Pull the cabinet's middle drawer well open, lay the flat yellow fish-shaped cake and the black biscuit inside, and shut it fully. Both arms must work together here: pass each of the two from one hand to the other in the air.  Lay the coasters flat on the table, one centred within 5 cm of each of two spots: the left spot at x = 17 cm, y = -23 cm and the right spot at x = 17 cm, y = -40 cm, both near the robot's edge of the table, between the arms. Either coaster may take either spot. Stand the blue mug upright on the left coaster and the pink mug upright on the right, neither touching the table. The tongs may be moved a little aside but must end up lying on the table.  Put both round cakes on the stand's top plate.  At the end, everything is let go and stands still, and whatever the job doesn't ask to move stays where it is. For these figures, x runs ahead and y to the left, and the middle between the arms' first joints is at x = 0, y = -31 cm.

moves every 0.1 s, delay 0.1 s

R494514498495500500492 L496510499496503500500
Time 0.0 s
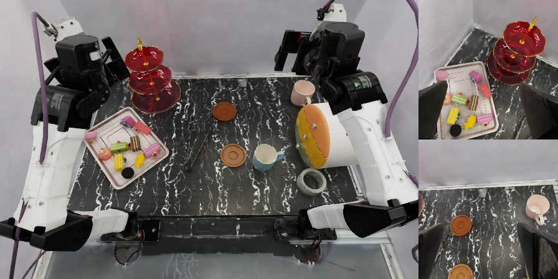C559 R561609383493527596599511504094 L427605366459531586588489545094

R489528496490501499492 L491521498493506500500
R487534496488501499494 L489525497491508500500
R485543495485502500500 L489528495490510500500
R486547496484504500500 L493524495491513499500
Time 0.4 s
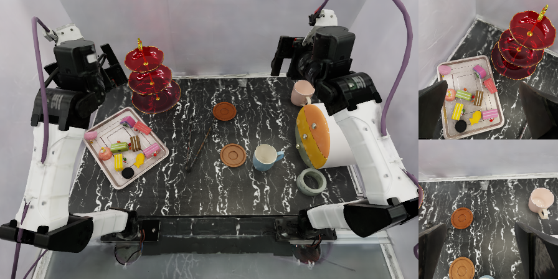C559 R557616382491536593599510505087 L423612366462538584590492544094

R486549494483505500500 L493527495490514499500
R489539495486504500500 L496521496492513499500
R490539495486505499500 L497523497492514500500
R490540494486505499500 L497524497491515500500
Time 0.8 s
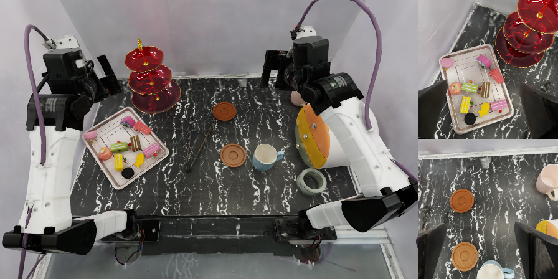C559 R553627381492548587599510503087 L419619365468546583592495538094

R486545493484505499500 L494528495490515500500
R489539494486504499500 L496520497493513500500
R490540494486505499500 L497522497492513500500
R490541493486505499500 L497523496492514499500
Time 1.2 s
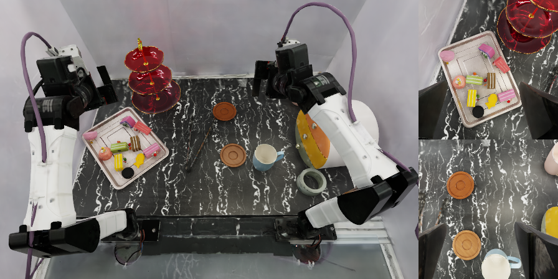C559 R548639379494560580600509501087 L415627364476555580595497530094

R487545492484505499500 L493528496490515499500
R489538493486505499500 L495525497491513499500
R489540493486505498500 L496527498491514499500
R489540491486505498500 L497529499490515499500
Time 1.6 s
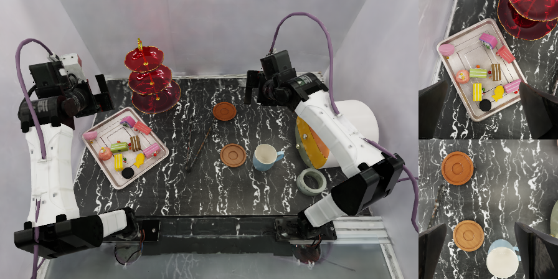C559 R544652377496572570600508497087 L412635362485563576598498521094

R486544490485504498500 L492533497489515499500
R490538491487504498500 L494527498491513499500
R490539491486504498500 L497526498492513499500
R488539490485504499500 L498524498492513499500
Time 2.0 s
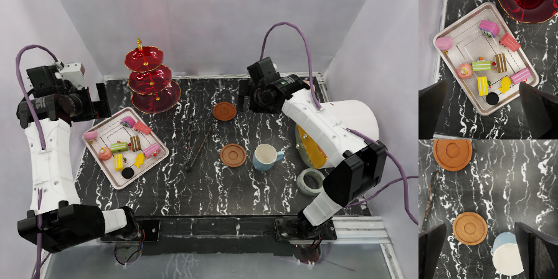C559 R540662376498579561600506495087 L408643361491570571599499513094

R484544490483504499500 L496525498492513499500
R486537490486503499500 L496522498493510499500
R485535490486503500500 L500515498495508499500
R484531490487503501500 L504507498498506499500
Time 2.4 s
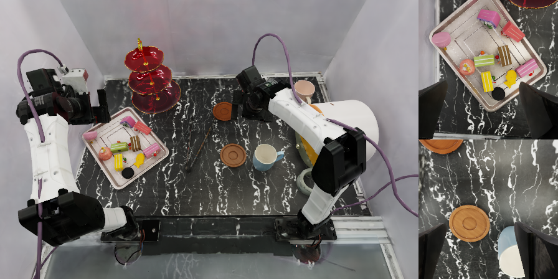C559 R536675374502587549600503492087 L406649361497575566600500505094

R482536490485503500500 L504503499500505499500
R484530492487503500500 L504502500500504499500
R483530492486503500500 L503503500500503498500
R484526492487503501500 L503502500500503498500
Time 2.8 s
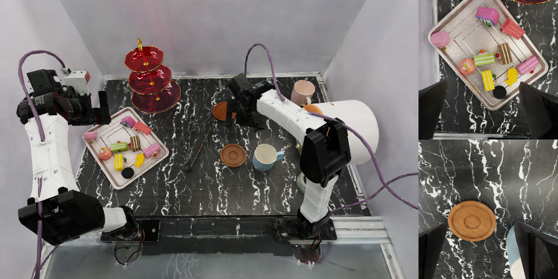C559 R532687371503593536600500490087 L406650361498576565600500503094

R484525493487503501500 L503502499
R485525491487502500500 L502502499
R490516491490502500500 L502502500
R492511492494502500500
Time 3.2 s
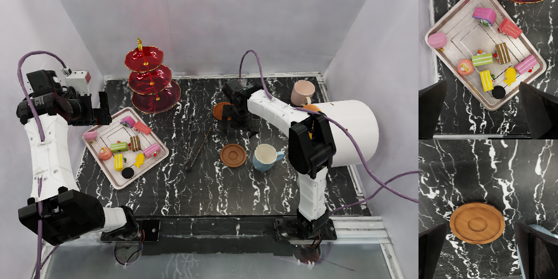C559 R528696370503597524599499488087 L407650361501576565600499500094

R495508494496501500500
R495509495
R496512495497501499500
R496513495497501499500
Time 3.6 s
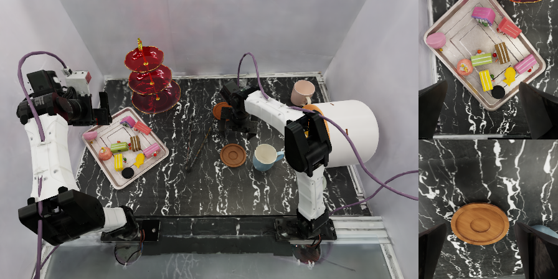C559 R527699370503598522599500488087 L407650360501576565600498500094

R497513495497501499500
R498514494497501499500
R498515494497501499500
R498513494497501499500
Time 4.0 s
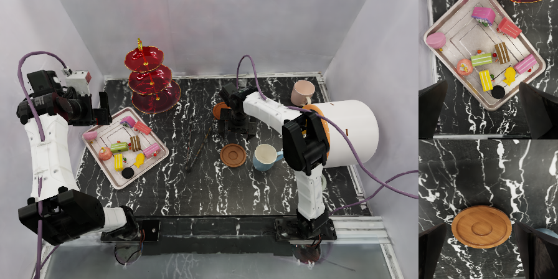C559 R526701370503598521599500488087 L407650361501576565600498500094

R498510494498501499500
R499507494
R499505494
R499503495
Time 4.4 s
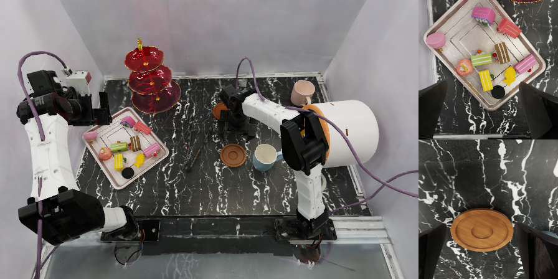C559 R526703370503598520599500488087 L407650361501576565600498500094

R499503495
R500503495
R501503496
R502503497
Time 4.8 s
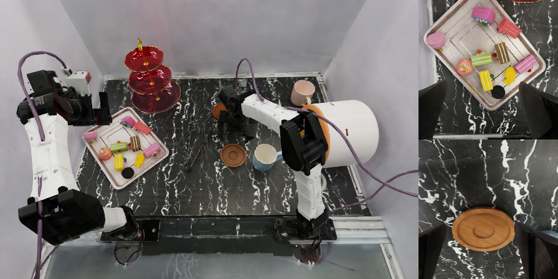C559 R525703369502598520599500488087 L407650361501576565600498500094

R503502498
R503502498
R502501498
hold
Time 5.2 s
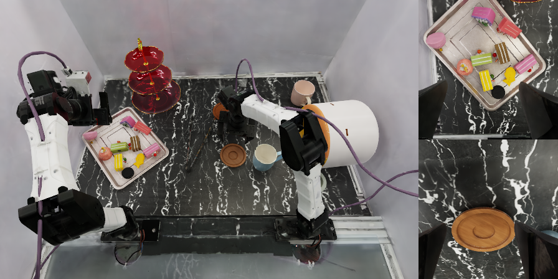C559 R525704369503598520599500487087 L407650361501576565600498500094

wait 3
R501510500 L494514500502502500474
R501520500 L488527500504504500474
R501520500 L489527500505505500481
R498516504 L487524503509507501500
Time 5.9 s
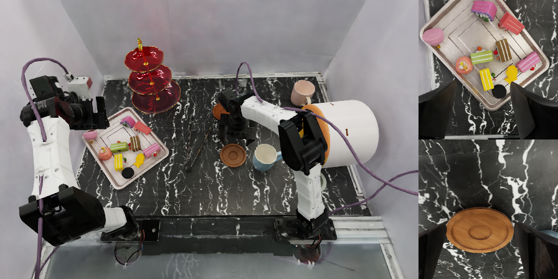C559 R527707366505598517599497487087 L405658359502578562600496501069

R496510508503500501500 L488518509514510502500
R495507509504500502500 L487520509515511502500
R496506508503500502500 L485524510515511502500
R497506506 L485525512516512502500
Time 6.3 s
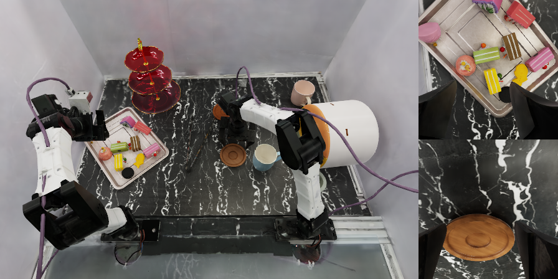C559 R527710366505598517599497487087 L401669357506576565600495497068

R497506506 L486524513516513502500
R494506498 L485526512516513502500
R491506491 L485528513516514502500
R489506486 L486528512515513502500
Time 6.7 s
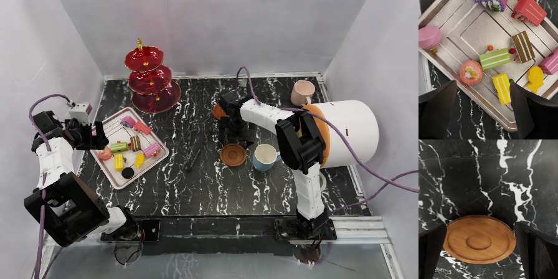C559 R526711367504598517599498487087 L396681357511570570599494490068

R481506475501500500500 L486529512515513502500
R476501468501501500500 L486528512516513502500
R479497475 L490519511514512502500
R480497470501507500500 L495506510512509502500
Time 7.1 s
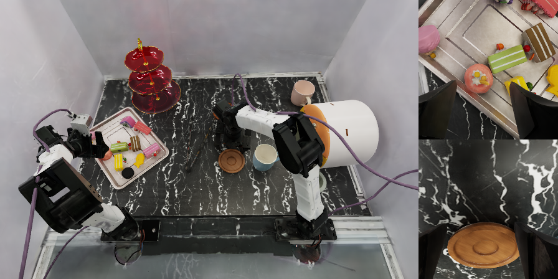C559 R521713360504598519599498487086 L391693358518565574598494482068

R482498468501512501500 L499493510510507503500
R484498467501518500500 L502490508509506502500
R484498465500520500500 L503492505506505501500
R500500500500500500500 L500500500500500500500
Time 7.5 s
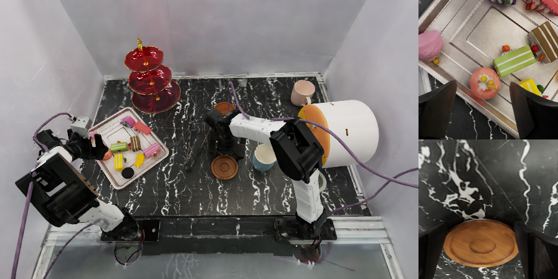C559 R516713353505598519598498481086 L389695359520561577597497478068

R500500500 L500500500500500500500
R503500505500494500500
R502500505500497500500
R502500505
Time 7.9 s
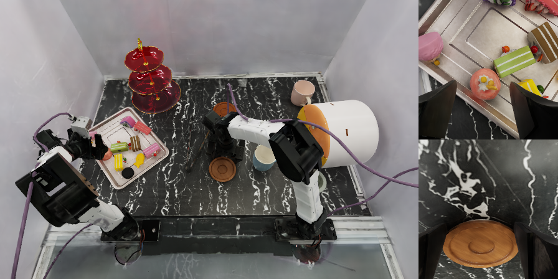C559 R515713351506598519598498479086 L389695359520561577597497477068

R502500504
R503498504500499501500 L501497501502501500500
R503495503500500501500 L503495502504503500500
R498495494500507501500 L503495502504503500500
R493496485500513501500 L503495502504503500500
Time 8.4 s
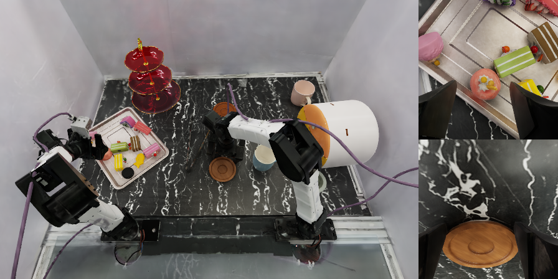C559 R515713351506598519598498479086 L390695360520561577597497477068

R484496473500517501500 L503496501504502500500
R477495464500519501500 L502496501503502500500
R480495468500514500500 L502496500503502499500
R500500500500500500500 L500500500500500500500
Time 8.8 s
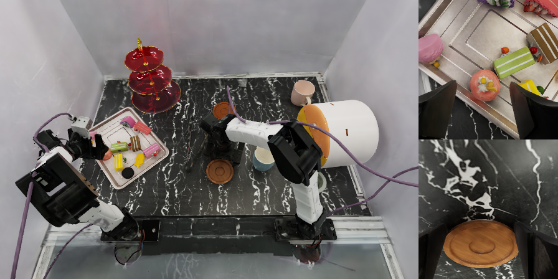C559 R513713348507598518596499471086 L390694360521560577597498476068

R500500500
R505500507500497500500
R505500507
R503500505
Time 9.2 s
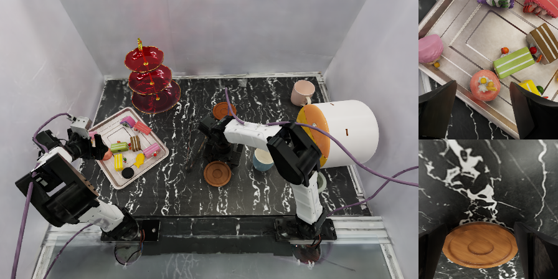C559 R512713347507598518595499470086 L390694360521559578597497476068

R503500505
R503500505
R502500504
R502500504
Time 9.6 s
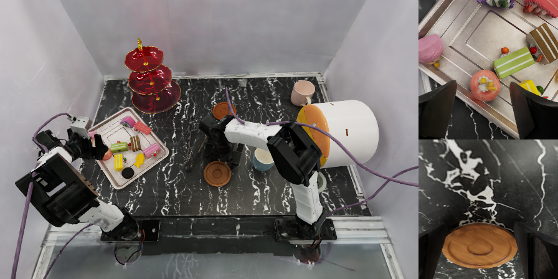C559 R512713347507598518596499471086 L390694360521559578597497476068

R501500503
R501500502
hold
hold
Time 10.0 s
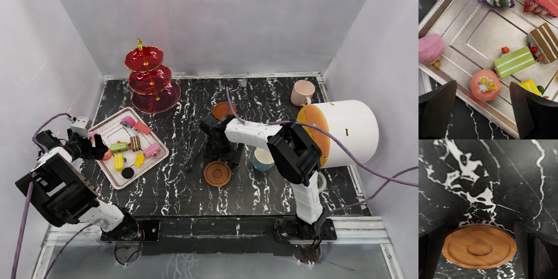C559 R512713347507598518596499471086 L389694360521559578597498476068

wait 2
R499496500 L502498501501501500500
R498493498500503500500 L503496501502502500500
R493493493501506500500 L503496501502502500500
R489493488501510500500 L503496501
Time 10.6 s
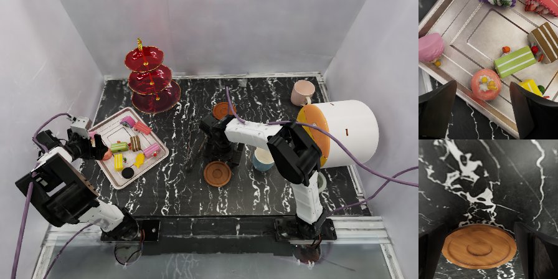C559 R512713347507598518596499471086 L389695360520560578597498476068

R483494481501514500500 L503496501
R479494476501516500500 L503496501
R474495470500518501500 L503496501
R474495468500519501500 L503496501
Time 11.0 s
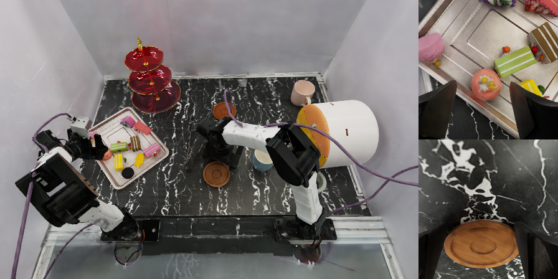C559 R510713344510598518592498460086 L389695360520560578597498476068

R480496475499516501500 L503496501
R483496477499515501500 L502496501
R486496479499514500500 L502496501
R486495479499512500500 L502498501
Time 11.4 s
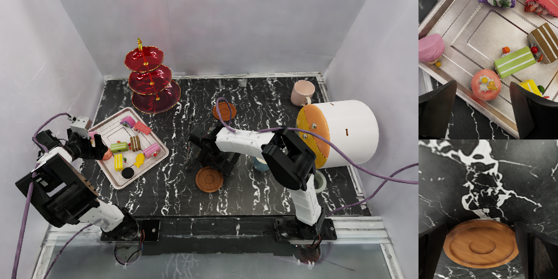C559 R505713338512598518585499447086 L389694360520559578597498476068

R486495479499510500500 L502499501
R488496481499507501500
R490496482499505501500
R491496483498504500500
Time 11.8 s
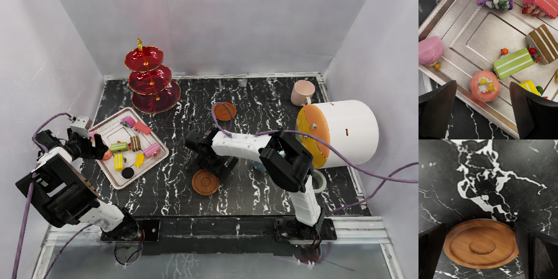C559 R503713335514598517580499440086 L390694360521558578597498475068

R491496482498503500500
R491496481
R492496483
R493496485
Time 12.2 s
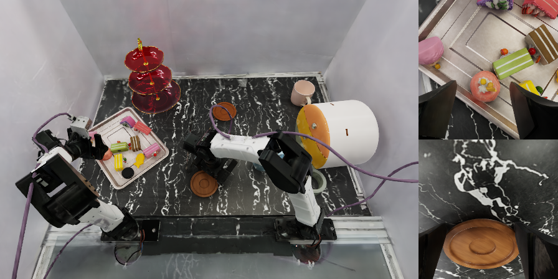C559 R501713333514597517579500439087 L390693360521558578597498475068

R494496488
R495496489
R495496490
R496496492
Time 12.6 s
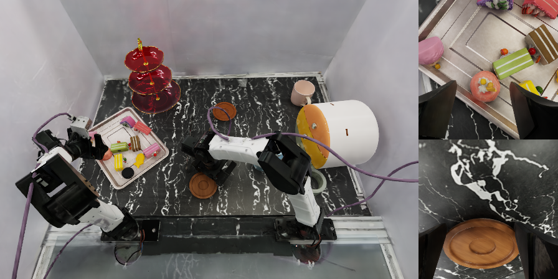C559 R500713331515597517579499438087 L390693360521558578597498475068

R498497496
R499498498
hold
hold
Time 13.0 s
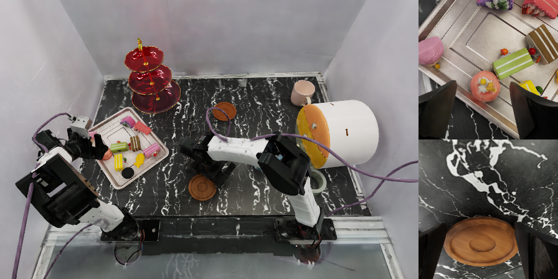C559 R500712330515598515578498438087 L390693360521558578597498475068

hold
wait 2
R502488503 L499513501
R504476505 L499527501501499500500
R504462506502498500460 L499534501
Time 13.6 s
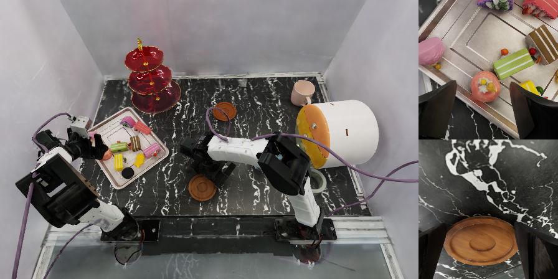C559 R500712330515598515578498438087 L390694360521558579597499475068

R505451505503495499460 L500537500
R507450504504494499460 L497526503
R518449507505491498486 L496517505
R529452510507490497491 L497514504
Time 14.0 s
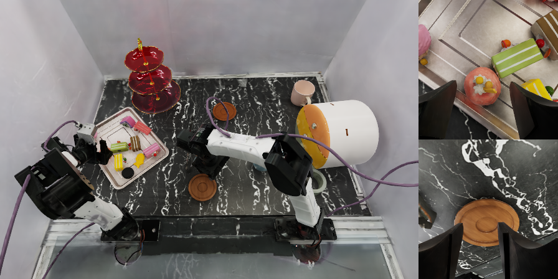C559 R498701330513598516580499440040 L390704359522558578597498475068

R536454513508489495500 L498515502
R542460519509487495500 L499512501
R547467522510486494500 L500509500
R550473523511484494500 L501506500
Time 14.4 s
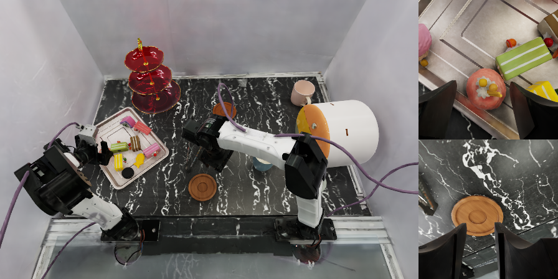C559 R505689333513597521585501447035 L389706360521558579597500475068

R542483517509487494500 L501506499
R541486518509487494500 L502506499
R539488521509487495500 L502507498
R545488524510487495500 L502506498
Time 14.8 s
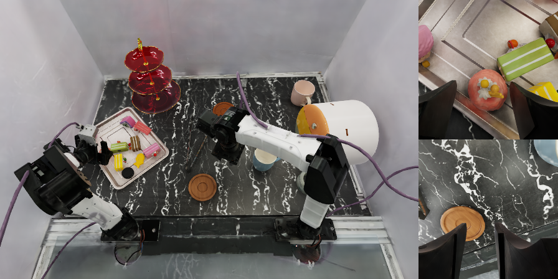C559 R517683336514595528590500456035 L389706361520557580597501475068

R537488523509490497500 L502505499
R536486524510489497500 L501502500500500498460
R537487523510487497500 L500500500500500499460
R544489524510486496500 L500500500500500499460
